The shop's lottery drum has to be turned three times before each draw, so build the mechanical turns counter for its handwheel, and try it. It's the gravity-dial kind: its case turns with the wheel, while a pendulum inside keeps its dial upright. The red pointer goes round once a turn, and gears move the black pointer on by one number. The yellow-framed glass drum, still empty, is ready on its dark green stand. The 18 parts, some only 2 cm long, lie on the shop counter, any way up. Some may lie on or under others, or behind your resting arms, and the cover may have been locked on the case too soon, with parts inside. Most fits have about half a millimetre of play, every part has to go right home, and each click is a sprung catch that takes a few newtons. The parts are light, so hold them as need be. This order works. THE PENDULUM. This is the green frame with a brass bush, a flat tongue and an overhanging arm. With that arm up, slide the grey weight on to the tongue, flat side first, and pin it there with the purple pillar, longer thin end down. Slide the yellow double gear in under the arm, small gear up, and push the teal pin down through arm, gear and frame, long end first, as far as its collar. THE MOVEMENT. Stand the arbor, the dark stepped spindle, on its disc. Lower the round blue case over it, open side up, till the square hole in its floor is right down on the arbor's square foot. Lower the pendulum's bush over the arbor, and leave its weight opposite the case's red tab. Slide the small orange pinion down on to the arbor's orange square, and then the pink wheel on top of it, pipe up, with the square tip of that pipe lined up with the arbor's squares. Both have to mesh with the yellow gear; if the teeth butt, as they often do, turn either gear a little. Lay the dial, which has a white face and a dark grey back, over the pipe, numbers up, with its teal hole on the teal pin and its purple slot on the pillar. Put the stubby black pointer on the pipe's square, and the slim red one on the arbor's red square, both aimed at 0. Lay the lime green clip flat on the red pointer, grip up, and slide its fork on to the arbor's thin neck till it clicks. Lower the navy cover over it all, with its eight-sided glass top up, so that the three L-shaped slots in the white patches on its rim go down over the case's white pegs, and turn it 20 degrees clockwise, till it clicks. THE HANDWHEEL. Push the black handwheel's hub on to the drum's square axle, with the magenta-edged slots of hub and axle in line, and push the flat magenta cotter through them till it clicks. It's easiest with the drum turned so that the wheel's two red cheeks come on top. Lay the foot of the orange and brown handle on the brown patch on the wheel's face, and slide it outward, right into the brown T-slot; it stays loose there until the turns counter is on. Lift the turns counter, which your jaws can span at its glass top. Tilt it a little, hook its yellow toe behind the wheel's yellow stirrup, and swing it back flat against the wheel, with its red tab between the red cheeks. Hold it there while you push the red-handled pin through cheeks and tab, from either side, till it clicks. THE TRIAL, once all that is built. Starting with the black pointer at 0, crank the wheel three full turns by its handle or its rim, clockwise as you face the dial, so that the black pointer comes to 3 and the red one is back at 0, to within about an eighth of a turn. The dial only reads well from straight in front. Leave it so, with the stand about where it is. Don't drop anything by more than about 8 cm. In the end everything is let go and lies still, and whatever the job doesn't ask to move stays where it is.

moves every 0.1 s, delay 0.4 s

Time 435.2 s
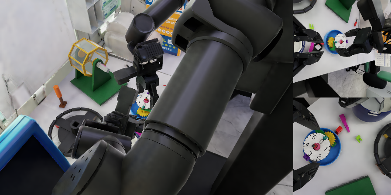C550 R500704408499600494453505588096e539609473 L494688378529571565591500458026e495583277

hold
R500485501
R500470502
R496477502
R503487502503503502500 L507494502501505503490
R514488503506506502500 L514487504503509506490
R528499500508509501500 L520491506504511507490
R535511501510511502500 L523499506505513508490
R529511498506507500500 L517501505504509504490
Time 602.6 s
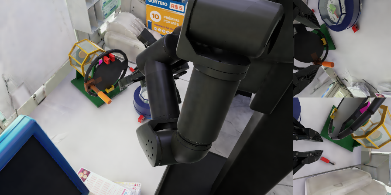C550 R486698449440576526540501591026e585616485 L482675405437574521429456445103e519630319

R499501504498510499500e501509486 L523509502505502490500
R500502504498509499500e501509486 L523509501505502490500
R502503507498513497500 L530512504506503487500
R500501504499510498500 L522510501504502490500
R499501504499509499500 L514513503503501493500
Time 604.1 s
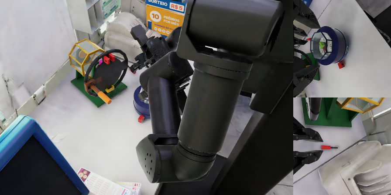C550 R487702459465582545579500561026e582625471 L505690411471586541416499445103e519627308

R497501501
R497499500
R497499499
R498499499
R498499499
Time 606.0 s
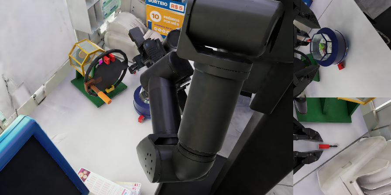C550 R485707462469584545582500557026e580627468 L506690412472587542416500446103e519627308

R499506503e501503494
R501508503
R501506502
R501503501500500500482
R500501501500500500482
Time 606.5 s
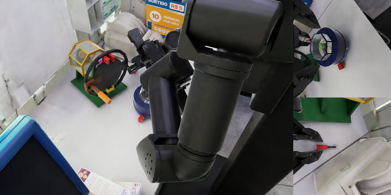C550 R483709464468583546582500558026e579627467 L506690412472587542416500446103e519627308

R501500501500500500487
R501501500500500500493
R501501500500500500493
R502501501500500499493
R501501501
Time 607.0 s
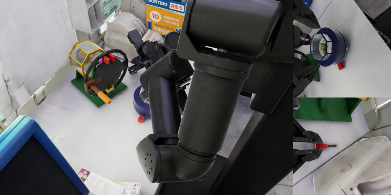C550 R483711465468583545582500557016e579627466 L506690412472587542416500446103e519627308

R501500500
hold
hold
hold
L499502501
L498505502
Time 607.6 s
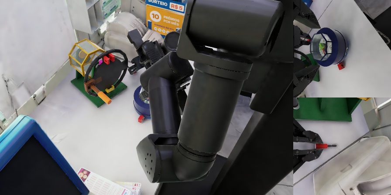C550 R483711465468583545582500557016e579627466 L506690412472587542416500446103e519627308

L497507503
L497505503
L497505503
L496506503500501500500
L497507502
L496505501
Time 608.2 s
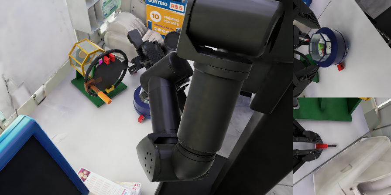C550 R483711465468583545582500557016e579627466 L506692413473587542416500446103e519627308

L497505502
L496506503
L496506503
L497505502
L498503501500500500477
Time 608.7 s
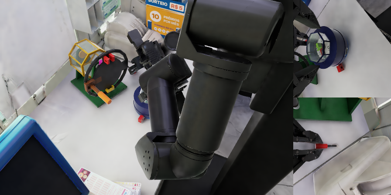C550 R483711465469583545582500557016e579627466 L505695414473587542415500447103e518627309

L499501501500500500477
L498501500500500500482
L499501500500500500490
L499501500500500500490
L499501500500500500490
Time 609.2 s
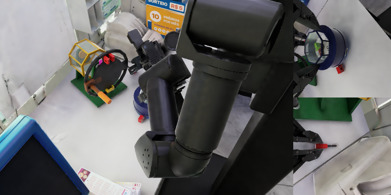C550 R483711465469583545582500557016e579627467 L504697415474587543415501447096e518627310

hold
L500500500
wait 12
R503492505502498501490 L500487499
R505483510503495501490 L500475497499498499490
R506487508506491501490 L496473491499492498490
R506493504508487502490 L494477486498487497490
R508499498509485501490 L497484478496484496490
R509501499509485501490 L498486477496483495490
R508502497509484501490 L499487476496483494490
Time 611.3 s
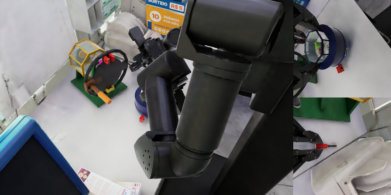C550 R484708466466582546580499560016e581626469 L505693413475588540416500446092e518627310

R509502498510483501490e515494508 L498488476496483494490
R509501496510483501490e514495507 L497489480497483493490
R511502497509485501490 L497491485498483493490
R509501497509485501490 L496492490499483493490
R508500496510484501490 L497493493500484492490
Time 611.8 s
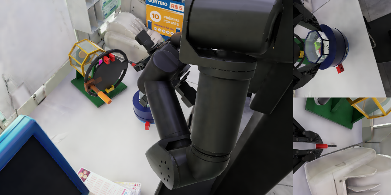C550 R488706467450572548559488580016e587622477 L504685400473593524436501423092e527628308

R506498496511484501490 L496494496501484491490e501499498
R505497497511485501490 L495495497502484491490e498499497
R505496496511485502490 L493496497502485492490
R505496495511484502490 L494497499502484491490
R505496496511485501490 L496497502503484490490
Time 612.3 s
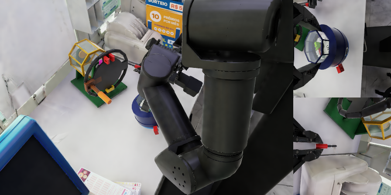C550 R492706466435562544534473590016e592619481 L503682393482597514463506407092e533628308

R504494497512486501490 L495497504503484490490e497500500
R503491495512486502490 L495498505503484490490e493499498
R503491494512485502490 L493499506504486491490
R503490494512486502490e506493506 L494499507504486491490
R502488494512486503490e506494506 L494498508504484491490
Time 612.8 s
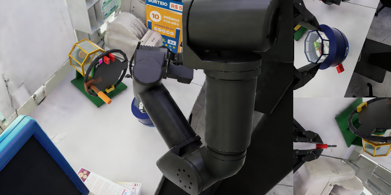C550 R495704464422551535510454588016e594615486 L501681393496599515493514401092e535629309

R502487493512487503490 L496498510505484490490e498499499
R503486493513487503490 L496498510506485489490e495498495
R500481491513488504490 L494499507505486491490
R499480490514488504490 L494498508505485491490
R497476488514489505490 L497497510506485490490e502499499
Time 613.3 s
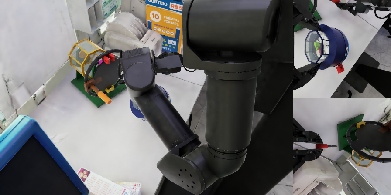C550 R496699460412540524491435575016e596611489 L499681396510597522524519405092e535629310

R496473489514490505490 L497497511507485490490e500498495
R495468487514492506490 L496498507506487491490
R494466486513493506490 L497498507506488491490
R495475488508495504490 L497498506505491494490
R494475490508496504490 L498497506505492495490e500498495
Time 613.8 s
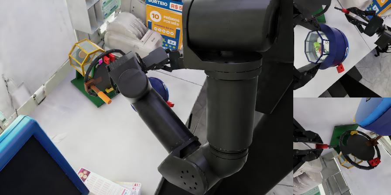C550 R497689456405529513482417553016e596608493 L497680401520591536553521418092e536629309

R492469488511496506490 L498497507505491493490e500498494
R492468487510497506490e502502498 L499497505504492494490
R496483491504498503490e503502498 L498496508506489493490
R499496496 L498495511509487491490
L499495511510486491490e513498498
